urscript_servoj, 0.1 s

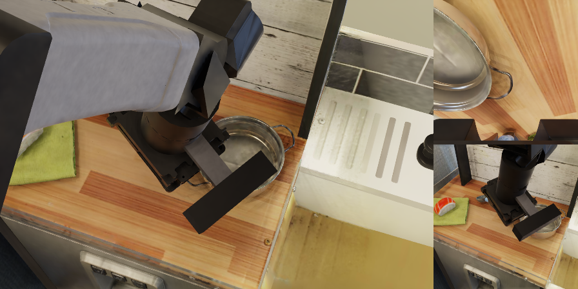R joints -11 98 51 -35 -18 111, 330 29 37, 21 28 -94, -86 51 -4, 20. Camera 15 -171 596, 48 16 -86, 32 -95 0
servoj([-0.1950, 1.7061, 0.8964, -0.6037, -0.3187, 1.9309])
rq_move(185)

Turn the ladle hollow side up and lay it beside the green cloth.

servoj([-0.1626, 1.7666, 0.9308, -0.6738, -0.2014, 1.9327])
rq_move(203)
